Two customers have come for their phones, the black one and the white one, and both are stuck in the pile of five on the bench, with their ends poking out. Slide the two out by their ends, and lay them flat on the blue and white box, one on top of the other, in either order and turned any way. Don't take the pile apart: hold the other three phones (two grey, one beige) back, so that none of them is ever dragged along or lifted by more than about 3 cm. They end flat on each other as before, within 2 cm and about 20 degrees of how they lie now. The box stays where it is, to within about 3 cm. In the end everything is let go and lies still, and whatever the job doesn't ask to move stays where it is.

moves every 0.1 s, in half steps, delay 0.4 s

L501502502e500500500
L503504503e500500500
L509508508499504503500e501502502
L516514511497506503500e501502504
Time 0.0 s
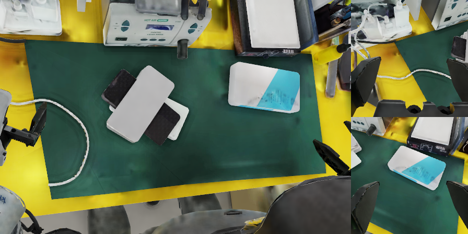C571 R619628261464559572591507541082e620621197 L479632272523557579596498473082e479627211

L522518516497508505500e504504505
L529522518499510504500e504504505
L534524520499510504500e504506505
L541526522499512504500e504506507
L548528524500512506500e505506509
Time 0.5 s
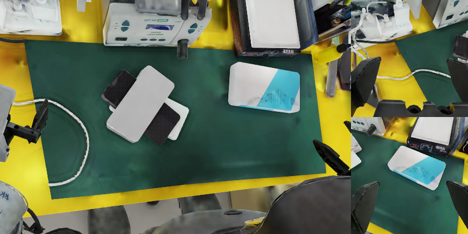C571 R619628261464559572591507541082e620621197 L480634274522559578596499473082e479627211

L554530524500514506500e505506509
L561528524501516504500e505506509
L566528521501516504500e506506511
L571528519503514501500e508508510
L575526516503514501500e508508510
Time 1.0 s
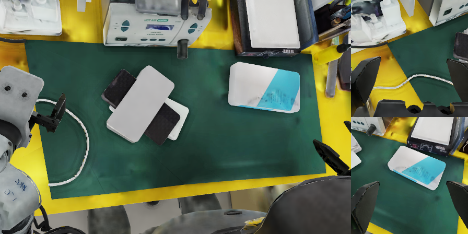C571 R619628261464559572591507541082e620621197 L487640278524561575595503468082e480629212

L579524510502514499500e508508510
L580522506502514499500e508508510
L582522500503514497500e509508510
L581520497503512495500e509508508
L581516490503510495500e509508510
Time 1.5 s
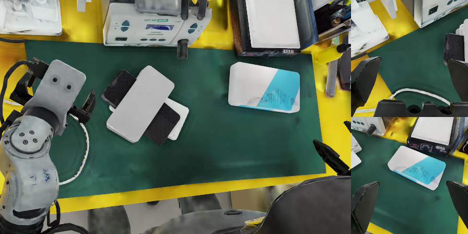C571 R619628261464559572591507541082e620621197 L499647282528562573591506460082e482630214

L577512485500510494500e508508510
L574510482498510494500e508506510
L569508480498508494500e508506510
L565508474498508494500e509506508
L559506474498506494500e508506506
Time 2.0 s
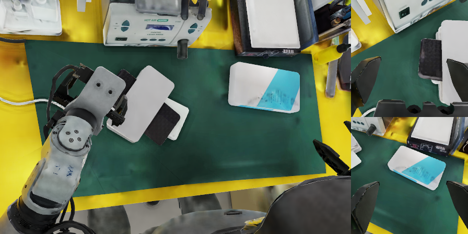C571 R619628261464559572591507541082e620621197 L514653282533562571589506454082e483632216

L553504474496506495500e506506506
L547502476496506495500e507504508
L541500476496506495500e506504504
L534500481498506494500e505504503
L527498485498504494500e505504503
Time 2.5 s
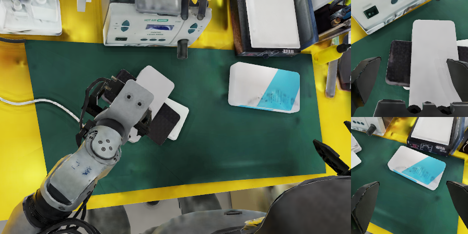C571 R619628261464559572591507541082e620621197 L526656278536563569587504451082e485633217

L520496489e503502503
L514494491e503502503
L513494496
L510494497
L508494498
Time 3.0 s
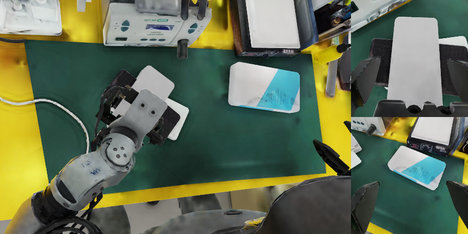C571 R619628261464559572591507541082e620621197 L532657274538564567587502450082e486634218

L508494498
L508494498
L508494498
L508494498
L508494498
L508494499
L506494500
L506496498
L506496498
L506496498
L506496498
L506496498
L506496498
L506496498
L504498499
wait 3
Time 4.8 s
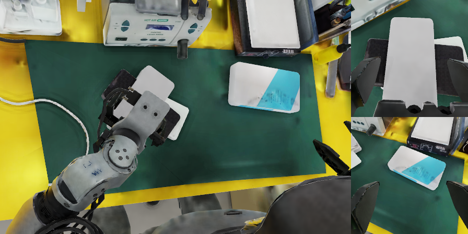C571 R619628261464559572591507541082e620621197 L533657273539564567586501449082e486634218

hold
R489506506502496499500
R476512510502494499500
R447524524504484499500
R425534533506478500500
R407542539508472499500e483522514
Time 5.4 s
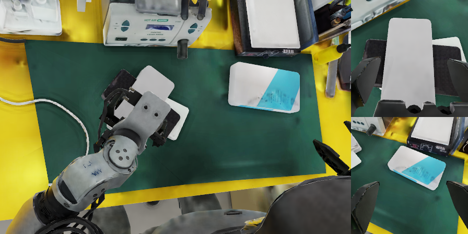C571 R619629261463559572591507541082e620622197 L534657273540564566586500449082e486634218

R402546541508470498500e485518513
R389546534508468499500
R385546529509470501500
R385546514509472501500
R386546504509472501500
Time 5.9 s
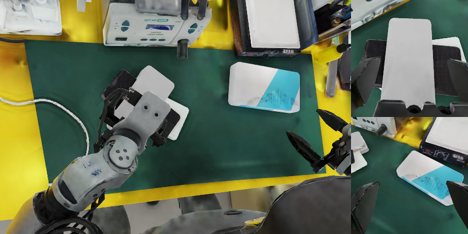C571 R606635267456557569586505551082e616626200 L534657273540564566586500449082e486634218

R385542489507474502500
R385542477507478502500
R387540463505482503500
R387536457505482503500
R398530458506484504500
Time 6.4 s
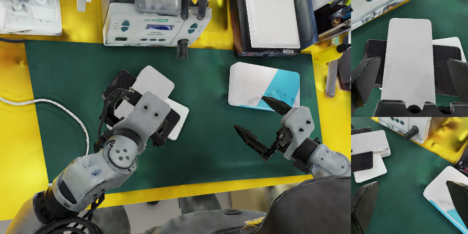C571 R583646272442554561574503567082e612630201 L533657273539564566586500449082e486634218

R405524460506486504500
R427514469504490505500
R446506476504492505500
R468500485501494504500
R479494492503496503500
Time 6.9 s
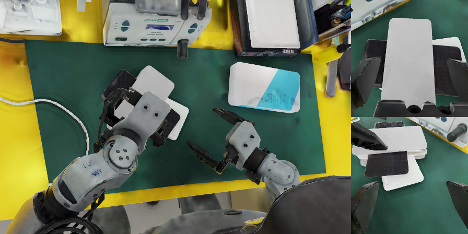C571 R562656265436553556566501575082e607632197 L533657273539564566586500449082e486634218

R486490496
R489490497
R489490497
R489490497
R489490497
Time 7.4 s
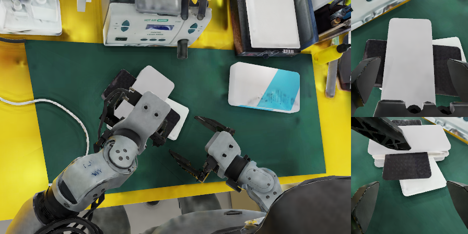C571 R555659262434552554564500577082e605632196 L533657273539564566586500449082e486634218

R489490497
R489490497
R489490497
R491492499
R493492498
R493492498
R493490498
R491490499
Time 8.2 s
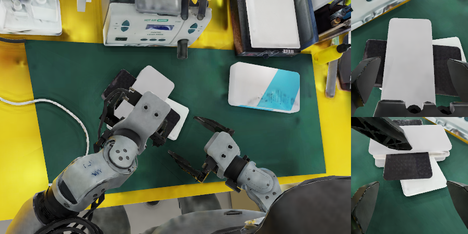C571 R554659262434552554563500577082e605632196 L533657273539564566586500449082e486634218

R492490501
R492492501
R493492498
R493492498
R493492498
R493492498
R493492498
R491492499
R491490499
R491492499
R484500503501496504500 L501504508
R477506507499496503500 L499510517
R480506504 L497510518
R480508502498496501500 L498514513
R478508505 L503516510
R477510507 L504516511
R478508505498496501500 L503516510e496496506
R478508505 L505514509e494494506
R482504504 L504512507
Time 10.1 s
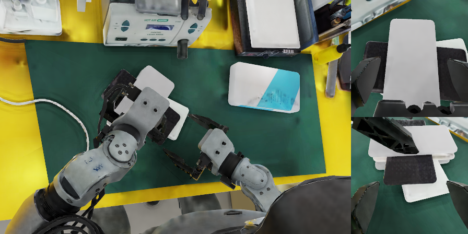C571 R551661263433552553562501578082e604634198 L534658275540564566586500449082e486634219

R484502503 L502506506
R483498506 L499500504
R481496506
R482498504
R484498503
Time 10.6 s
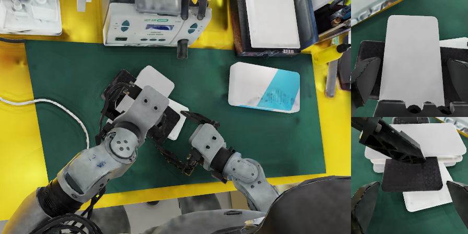C571 R548663265433554551561501579082e602636202 L535662277540564566586500449082e485633220

R484496503
R485496505
R485494505
R486494502
R486494502
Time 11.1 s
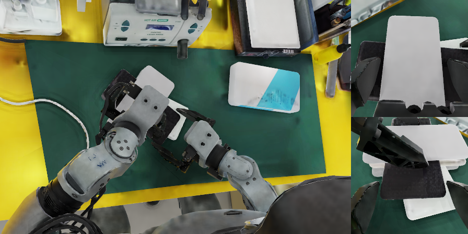C571 R546664266433554551561501579082e600637203 L535662277540564566586500449082e485633220

R486494502
R485494505
R485494505 Le491492505
R485494505 Le491492505
R484494503 L504502499
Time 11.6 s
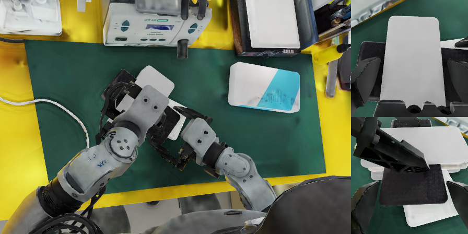C571 R545664267433554551561501579082e599637205 L535662277540564566586500449082e485633220

R486494502 L505502496
R487494500 L503502497
R489494499 L503500497
R491492499 L503500497
R491492499 L503500497
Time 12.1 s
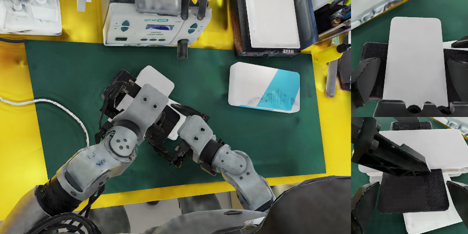C571 R544665268433554551561501579082e598638206 L534662278539563567586501449082e484632220

R491492499 L503502497
R491492499 L503502497
R491490499
R492490501
R491492499
R491492499
R491490499
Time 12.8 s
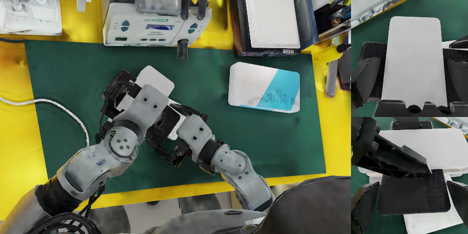C571 R543665268433554551562502579082e597638207 L534662277539564567586500449082e484632220

R491490499
R491490499
R491490499
R489490499
R489490499
R491490499
R492490501
R492490501
R492490501
R491490499
R491490499
R491490499
R492490501
R492490501
R492492501
R492492501
R492492501501496502460 L500500500500500500460
R491492499501496502460 L500500500500500500460
R493494498501498502460 L500500500500500500460
R494494500503498501460 L500500500500500500460
R493494498503498501460 L500500500500500500460
R493494498
R493494498
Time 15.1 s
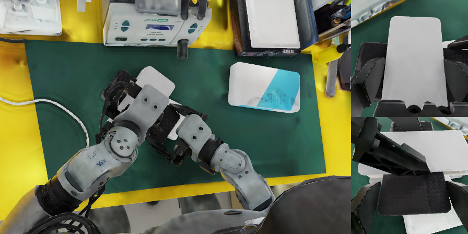C571 R543665269433554551561501579078e597638207 L535662277539564566586500449070e484632220

R500494494
R505494490
R521492481
R534490474
R548490467
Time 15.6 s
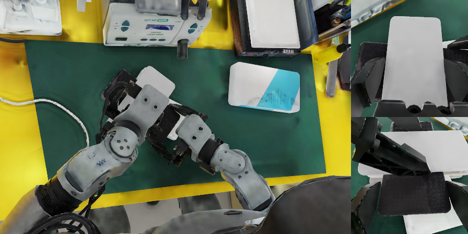C571 R543665269433554551561501579078e598638206 L535662277539564566586500449070e484632220

R555490463
R559486462
R559484462501500502490
R558476464497500497490
R556470465496500493490
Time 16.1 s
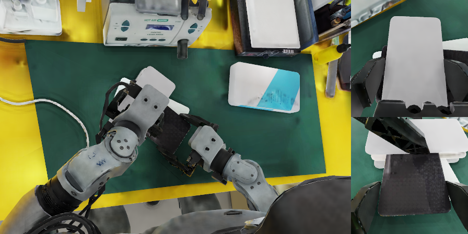C571 R550665263433554550560501580079e603634200 L535662277540564566586500449071e484632220

R563462473 L498502501
R570458483 L501506502e492494502
R580448512512498511490 L501506504
R587444535519498519490 L504504505
R599462558516498516490 L504498505
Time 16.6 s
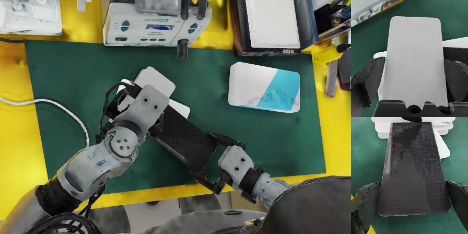C571 R565663253436560548561502579078e611623188 L535662277540564566586500449071e484632220

R604476567509498510490 L501498504
R606488575506498504490 L503498503
R608494574503498503490
R608498574
R610498573500500500490
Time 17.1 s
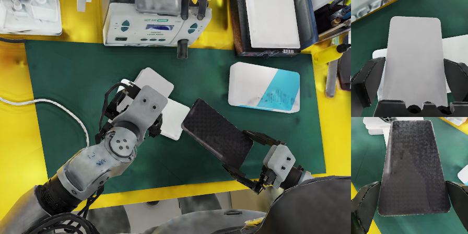C571 R584657256431554549559502581078e617616187 L534664277539564566586500449071e483631220

R601500566
R595502559
R578510546
R569516538
R547520521
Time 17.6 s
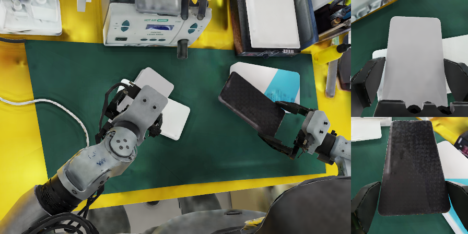C571 R605657273429553546556502583078e623620204 L534664277539564566586500449071e483631220

R528524510
R513518502
R508508506e504490518
R506500506e506488511
R506498504
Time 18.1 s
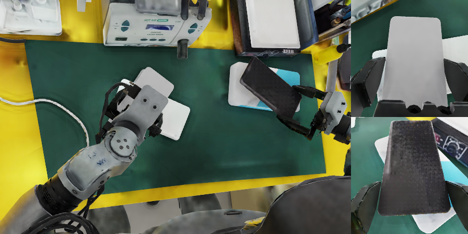C571 R618662281429553546556504583078e624621221 L535664277539564566586500449071e484631220

R506498504
R506498504
R506498504
R505498503
R507498502
